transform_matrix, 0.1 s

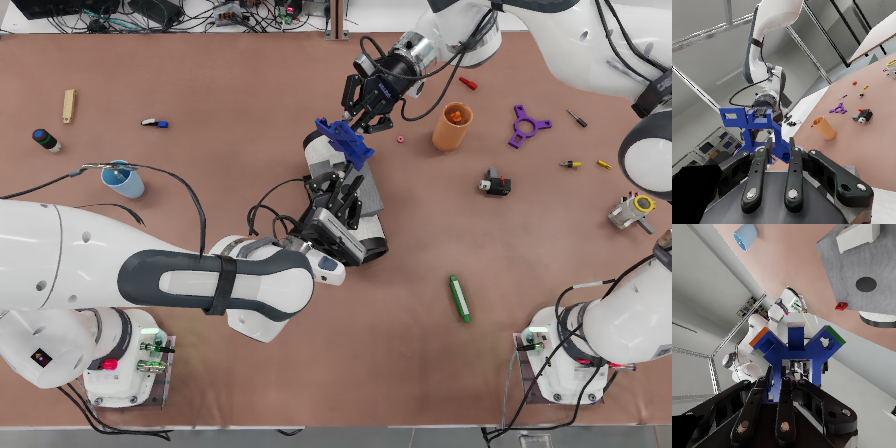R 348 -5 387, -74 66 -13, -43 -61 -66, 14. L 275 -18 342, 86 -51 -6, -42 -63 -66, 27. Camera -87 14 1038, 35 0 -94, -1 -100 0
right matrix: 0.520 -0.428 -0.739 0.348 0.435 -0.612 0.661 -0.005 -0.735 -0.665 -0.132 0.387; gripper: 0.014
left matrix: -0.295 -0.421 0.858 0.275 -0.589 -0.627 -0.510 -0.018 0.752 -0.656 -0.063 0.342; gripper: 0.027

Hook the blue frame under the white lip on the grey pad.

right gripper: 0.000
left matrix: -0.307 -0.412 0.858 0.271 -0.584 -0.630 -0.511 -0.008 0.751 -0.658 -0.047 0.349
